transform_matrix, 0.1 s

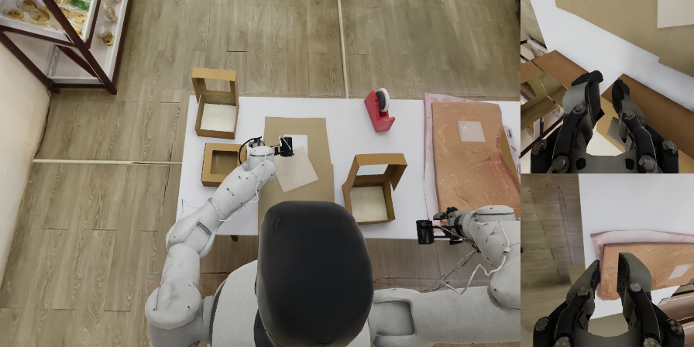R 262 -502 220, 24 2 -97, 97 8 25, 19. L 571 75 86, 58 8 -81, -81 -9 -58, 10. Camera 56 58 1252, 33 0 -94, 0 -100 0
right matrix: -0.083 0.966 0.244 0.262 0.997 0.080 0.020 -0.502 0.000 0.245 -0.969 0.220; gripper: 0.019
left matrix: 0.119 -0.806 0.580 0.571 -0.993 -0.091 0.077 0.075 -0.009 -0.585 -0.811 0.086; gripper: 0.010

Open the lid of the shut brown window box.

right matrix: -0.083 0.966 0.243 0.262 0.997 0.081 0.021 -0.502 0.001 0.244 -0.970 0.220; gripper: 0.020
left matrix: 0.128 -0.811 0.571 0.573 -0.992 -0.104 0.076 0.078 -0.002 -0.576 -0.817 0.056; gripper: 0.005
